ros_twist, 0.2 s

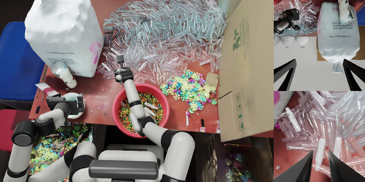R 586 96 92, 54 22 -81, 29 -95 -7, 30. L 279 257 447, 80 4 -60, -4 100 2, 89. Camera 5 -41 1182, 38 3 -92, 4 -100 -1

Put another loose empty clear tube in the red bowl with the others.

right_twist: {linear: {x: -0.015, y: 0.002, z: -0.050}, angular: {x: -0.03, y: 0.05, z: -0.02}}
right_gripper: {position: 0.030}
left_twist: {linear: {x: 0.000, y: 0.000, z: 0.000}, angular: {x: 0.00, y: 0.00, z: 0.00}}
left_gripper: {position: 0.089}
